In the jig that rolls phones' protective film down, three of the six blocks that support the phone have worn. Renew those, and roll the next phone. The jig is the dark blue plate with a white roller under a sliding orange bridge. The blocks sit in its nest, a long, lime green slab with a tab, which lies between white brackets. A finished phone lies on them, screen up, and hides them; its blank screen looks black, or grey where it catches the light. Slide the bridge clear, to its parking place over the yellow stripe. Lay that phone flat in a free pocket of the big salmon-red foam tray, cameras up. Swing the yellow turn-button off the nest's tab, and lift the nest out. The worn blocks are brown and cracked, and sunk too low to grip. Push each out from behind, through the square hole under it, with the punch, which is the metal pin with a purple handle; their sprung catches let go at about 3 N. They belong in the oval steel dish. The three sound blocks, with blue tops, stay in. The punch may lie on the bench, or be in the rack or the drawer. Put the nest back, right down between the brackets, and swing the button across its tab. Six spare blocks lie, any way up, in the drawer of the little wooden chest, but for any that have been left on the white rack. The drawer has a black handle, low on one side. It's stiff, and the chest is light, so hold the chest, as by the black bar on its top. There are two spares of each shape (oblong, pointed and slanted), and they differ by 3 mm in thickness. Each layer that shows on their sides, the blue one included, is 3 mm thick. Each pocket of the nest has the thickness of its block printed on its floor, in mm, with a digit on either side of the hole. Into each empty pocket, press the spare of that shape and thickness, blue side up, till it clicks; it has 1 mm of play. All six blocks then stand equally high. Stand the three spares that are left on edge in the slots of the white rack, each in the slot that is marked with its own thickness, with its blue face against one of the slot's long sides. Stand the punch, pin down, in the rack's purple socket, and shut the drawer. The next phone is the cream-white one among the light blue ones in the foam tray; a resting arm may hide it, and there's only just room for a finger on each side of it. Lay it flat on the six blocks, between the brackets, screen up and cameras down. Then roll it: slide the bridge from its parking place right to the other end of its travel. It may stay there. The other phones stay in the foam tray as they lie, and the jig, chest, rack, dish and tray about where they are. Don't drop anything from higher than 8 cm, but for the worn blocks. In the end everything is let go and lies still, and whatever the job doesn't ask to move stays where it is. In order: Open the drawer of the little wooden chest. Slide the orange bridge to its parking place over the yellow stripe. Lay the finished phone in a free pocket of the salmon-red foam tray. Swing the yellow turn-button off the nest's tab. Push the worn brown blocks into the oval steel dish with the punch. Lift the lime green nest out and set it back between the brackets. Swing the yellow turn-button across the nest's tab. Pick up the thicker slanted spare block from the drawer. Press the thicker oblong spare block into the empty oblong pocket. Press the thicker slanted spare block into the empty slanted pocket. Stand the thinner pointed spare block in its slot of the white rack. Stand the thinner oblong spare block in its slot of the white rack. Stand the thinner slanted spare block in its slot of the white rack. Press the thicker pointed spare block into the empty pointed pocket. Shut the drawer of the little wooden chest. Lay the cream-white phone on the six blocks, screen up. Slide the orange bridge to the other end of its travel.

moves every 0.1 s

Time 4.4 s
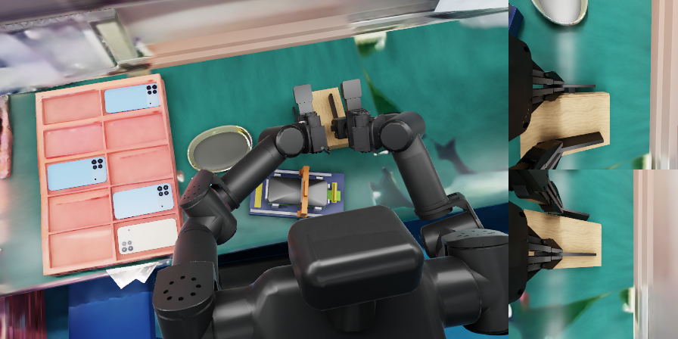C576 R567781359490589545598501521008e615727270 L539788353496594534598497519008e482717278

R512500504501502497493e511495505 L462504497500498504493e469499499
R516500506501502496493 L456504497500498505493
R517500507501502495493 L456504497500498505493
R517500506501503495493 L458504497500498504493
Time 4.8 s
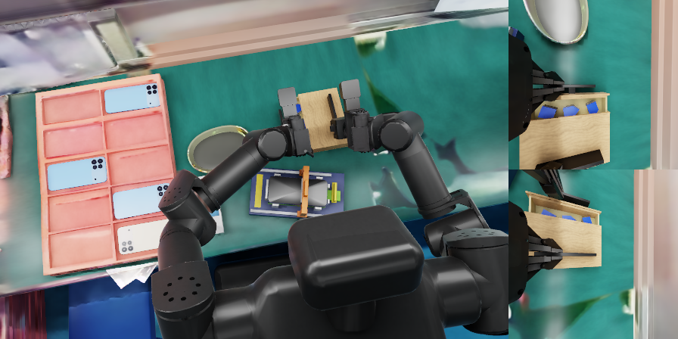C576 R566781359490589545598500521008e616726271 L528788351494594534598499520007e471717276

R517500506501503496493 L458504497500498503493
R517500506501503496493 L457504497500498503493
R518500506502503496493 L457504497500498503494
R518500506502503496493e509496502 L462504498500498504494
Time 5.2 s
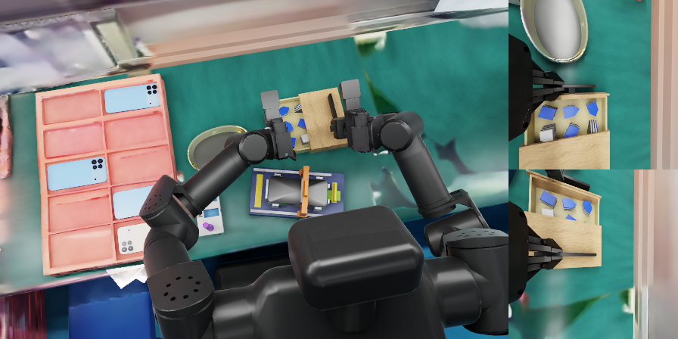C576 R567781359490589545598500521008e616726272 L517789349494594534598499520007e462717273

R519500507501503496493e509496503 L467504499500498504494
R520500507501503495493 L476504500500498503494
R520500507502503495493 L481504501500497503494
R521500507502503495493 L484504501500497503494
